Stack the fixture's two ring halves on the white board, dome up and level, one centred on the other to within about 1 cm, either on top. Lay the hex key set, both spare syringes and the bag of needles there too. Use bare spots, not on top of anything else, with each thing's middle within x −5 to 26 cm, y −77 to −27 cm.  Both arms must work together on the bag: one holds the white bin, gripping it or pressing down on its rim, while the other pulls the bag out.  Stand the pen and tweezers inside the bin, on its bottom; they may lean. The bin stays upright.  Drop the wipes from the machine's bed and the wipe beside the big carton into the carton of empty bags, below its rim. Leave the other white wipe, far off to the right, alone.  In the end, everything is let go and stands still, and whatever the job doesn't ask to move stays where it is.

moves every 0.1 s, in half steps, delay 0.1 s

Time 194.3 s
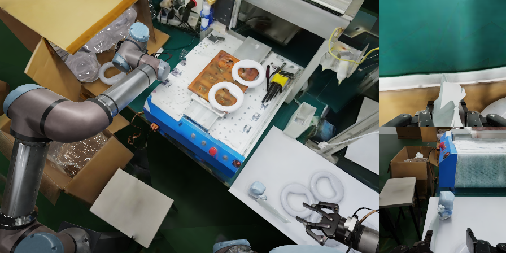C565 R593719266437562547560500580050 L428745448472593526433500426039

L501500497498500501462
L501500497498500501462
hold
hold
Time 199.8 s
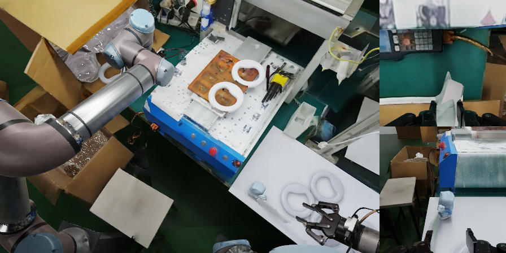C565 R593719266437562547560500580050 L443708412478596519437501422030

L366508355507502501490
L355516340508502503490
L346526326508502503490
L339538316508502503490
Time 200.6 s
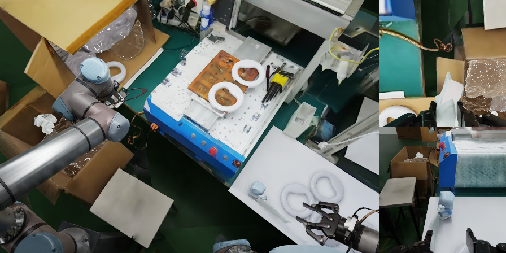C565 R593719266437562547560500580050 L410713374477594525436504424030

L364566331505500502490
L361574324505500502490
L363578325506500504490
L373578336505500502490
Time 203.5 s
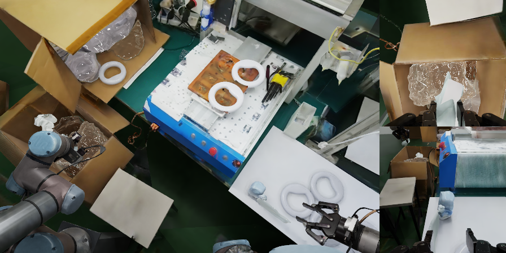C565 R593719266437562547560500580050 L372735334477593528435507424030

L408580621496506486490
L380600627498508486490
L354622624502508486490
L329640613506508489490
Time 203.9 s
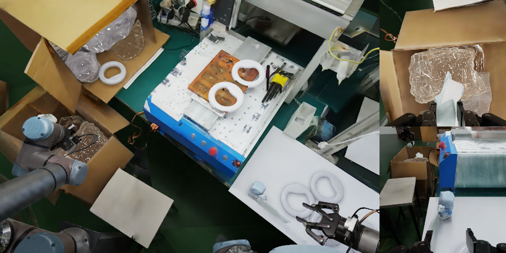C565 R593719266437562547560500580050 L362744347483595526434509426030

L311654592508510490490
L349622564507508492490
L344626544508508494490
L345628527509508496490
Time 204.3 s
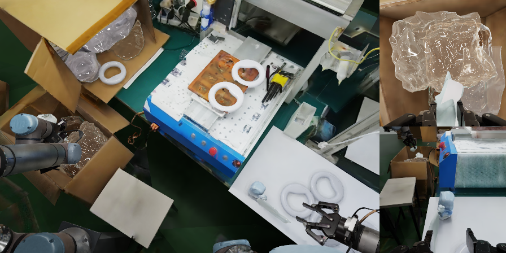C565 R593719266437562547560500580050 L342760359488595529432513428030

L343632512510506498490
L349628501511506499490
L369612492511506499490
L400586488509504500490
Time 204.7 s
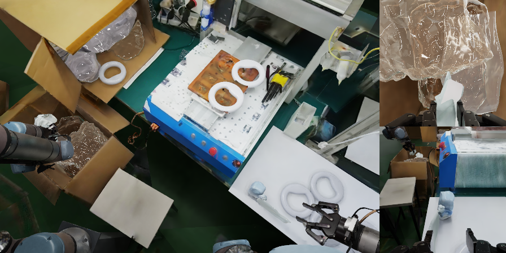C565 R593719266437562547560500580050 L324776361490594533430517431030

L436556490507504501490
L463532495
L482516499
L492508501
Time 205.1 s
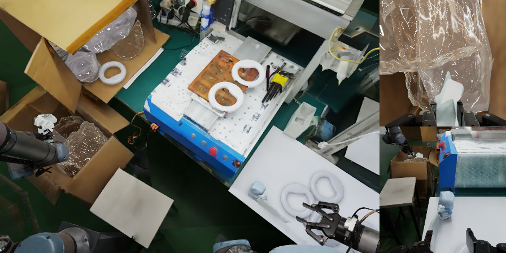C565 R593719266437562547560500580050 L314784360490593536429519433030

L496504502
hold
hold
hold
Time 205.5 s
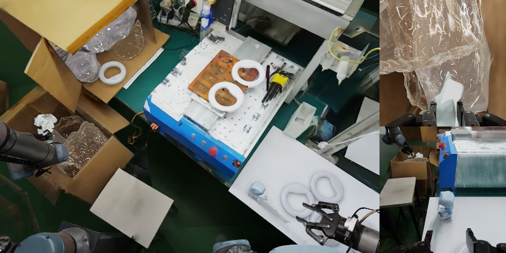C565 R593719266437562547560500580050 L314785360490593536428519433030

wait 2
L501498502500500500527
L501496502500500500527
L501496502500500500527
L500494500500500500527
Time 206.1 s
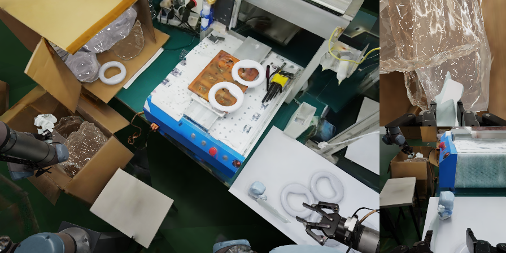C565 R593719266437562547560500580050 L314785360490593537428519433033

L501494502500500500520
L501492502
L509452500
L519410498499498503500
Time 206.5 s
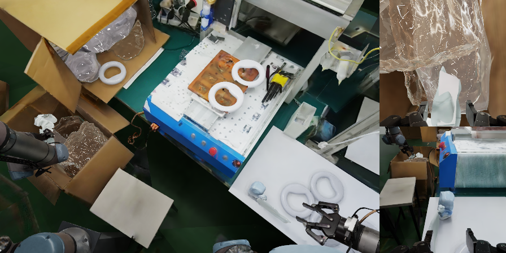C565 R593719266437562547560500580050 L314784360490593537428519433057

L552386494501496508500
L582376491504496514500
L609378488506494517494
L626382487506494519494
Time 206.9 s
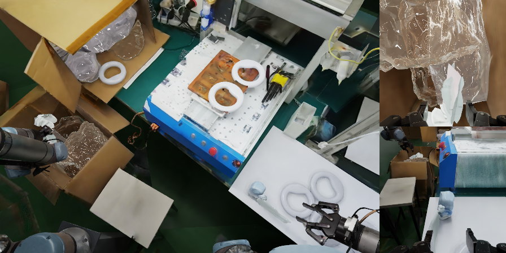C565 R593719266437562547560500580050 L319772360487592537429517432057

L634384485507494521494
L638386485508494523490
L640386485508494523500
L640386485508494523500
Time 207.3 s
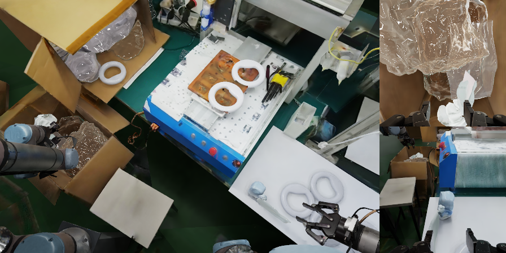C565 R593719266437562547560500580050 L334758359479590539429513431051

L639386483508494523500
L639386483506494524500
L639386483506494524500
L639386483508494523500
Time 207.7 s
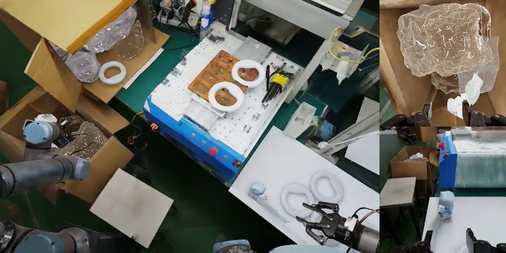C565 R593719266437562547560500580050 L351745357469586541430508429047

L640386485509494524500
L640384485509494524500
L606412487506496519500
L573436491506498513500
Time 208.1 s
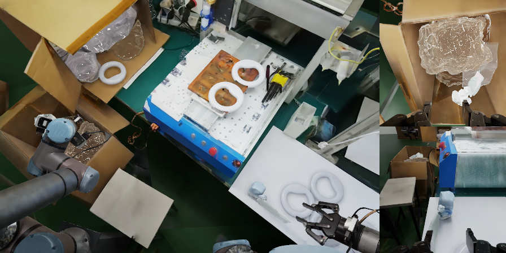C565 R593719266437562547560500580050 L368731356460581542431503428047

L541462494503500507500
L521480497
L510490498
L506496499
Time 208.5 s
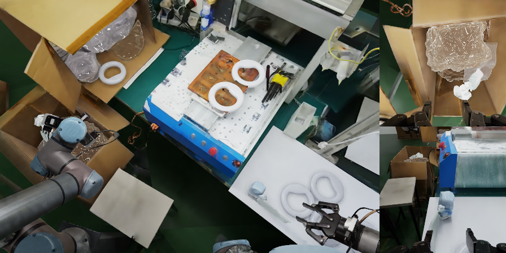C565 R593719266437562547560500580050 L375726355456579543431502427047

L502498499
L505496506
L515492524
L533488553
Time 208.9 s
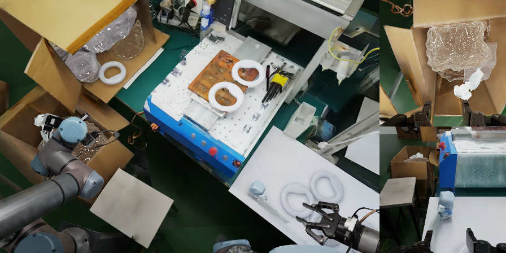C565 R593719266437562547560500580050 L375725355456579543431502427047

L553482588497500499500
L572480623497500497500
L586478656494500496500
L600482685494502496500
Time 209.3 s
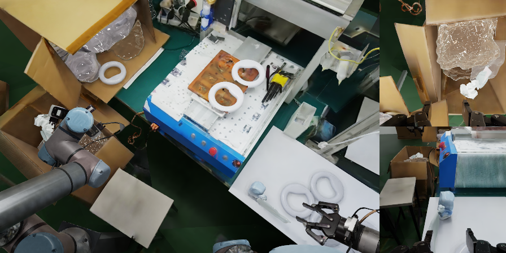C565 R593719266437562547560500580050 L381723364457579543431502427047

L608488708494502496500
L611498724494502496500
L609510734494502496500
L603524736493502494500
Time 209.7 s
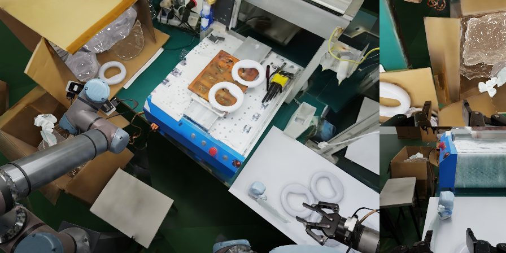C565 R593719266437562547560500580050 L394721388458581541431501428047

L594536732493502494500
L582546720493502494500
L570552701494502496500
L557554678494502496500
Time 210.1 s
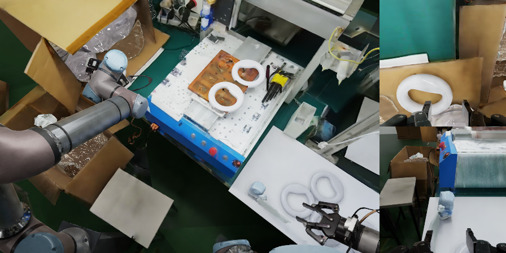C565 R593719266437562547560500580050 L406725417461583539430501428047

L547554652495502498500
L535548620
L524538586
L514526555
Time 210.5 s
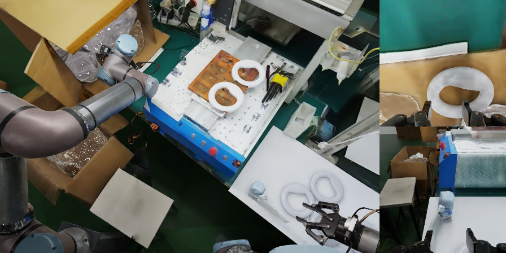C565 R593719266437562547560500580050 L412731436462584538430500429047

L507514530
L503508516
L501504506
hold
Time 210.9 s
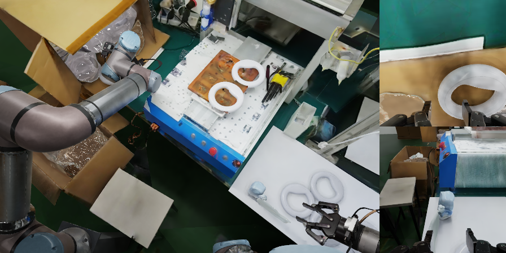C565 R593719266437562547560500580050 L413733441462585538430500429047

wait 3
L496508502
L494514505
L491520509
L490522511
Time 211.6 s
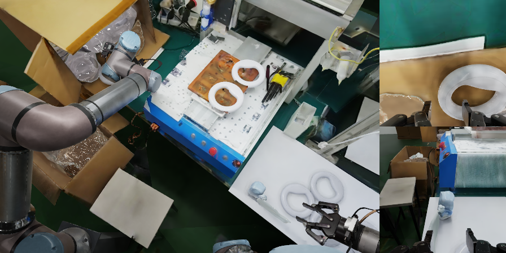C565 R593719266437562547560500580050 L413734441462585537430500429047

L491524513
L491524513
L490522511
L492520510
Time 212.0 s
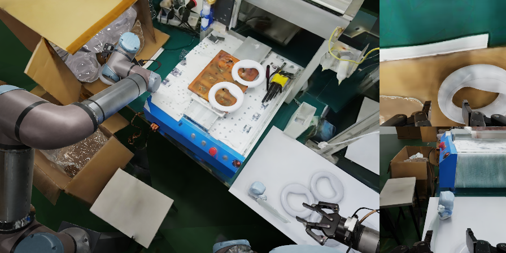C565 R593719266437562547560500580050 L412737443462585537430500429047

L492518510
L493516510
L494516507
L494514507
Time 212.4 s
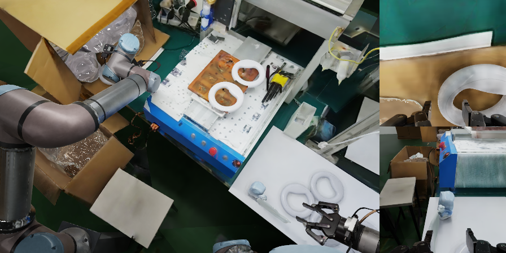C565 R593719266437562547560500580050 L411739444462585537430500429047

L494512507
L496510506
L496510506
L496508506
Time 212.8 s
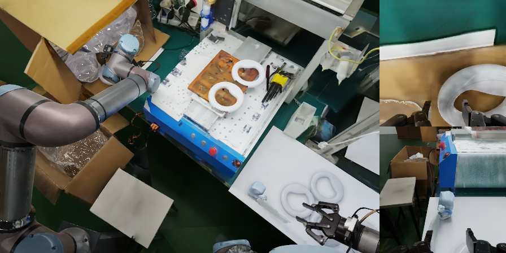C565 R593719266437562547560500580050 L410741445462585537430500429047

L497508503
L497508503
L497508503
L497506503
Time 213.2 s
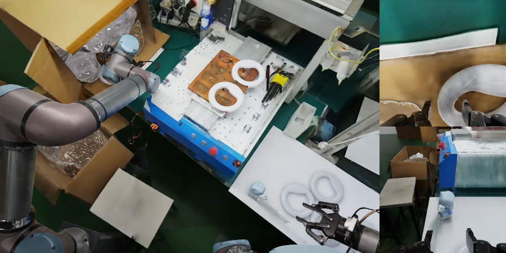C565 R593719266437562547560500580050 L410742445462585537430500429047

L498506505
L498506505
L498506505
L497506503
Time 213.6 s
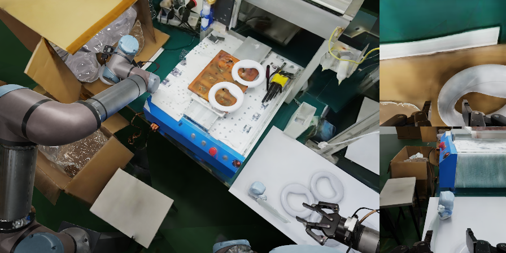C565 R593719266437562547560500580050 L409743445462585537430500429047

L497506503
L497506503
L499504503
hold
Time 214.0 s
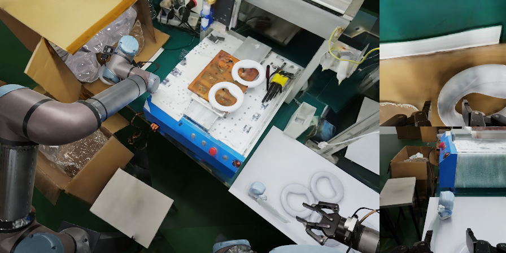C565 R593719266437562547560500580050 L409744446462585537430500429047

hold
hold
L500500500499500498460
L500500500499500498460
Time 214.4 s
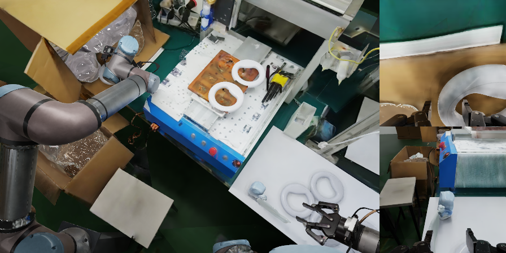C565 R593719266437562547560500580050 L409744446462585537430500429047

L500500500499500498460
hold
L500500500500500500468
L500500500500500500474
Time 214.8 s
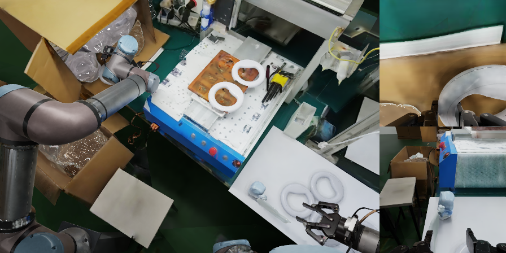C565 R593719266437562547560500580050 L409744446463585537430500429026

L500500500500500500474
L500500500500500500474
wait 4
L504500498
L507500497
L510500498
L514500496
L515500495
L515500495
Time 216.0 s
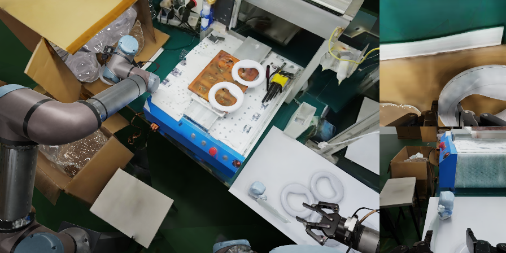C565 R593719266437562547560500580050 L409744446463585537430500429026

L514500496
L514500496
L514500496
L514500496
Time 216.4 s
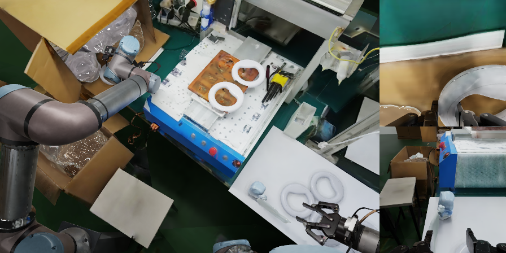C565 R593719266437562547560500580050 L410744446462585537430500429026

L514500496
L514500496
L514500496
L514500496
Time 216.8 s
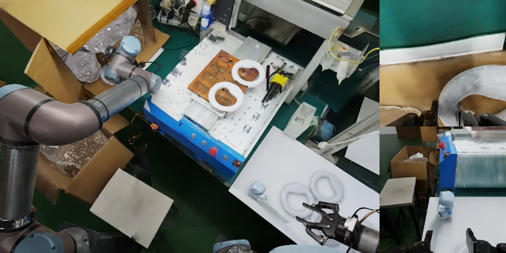C565 R593719266437562547560500580050 L411744446462585537430500429026

L514500496
L515500495
L515500495
L515500493
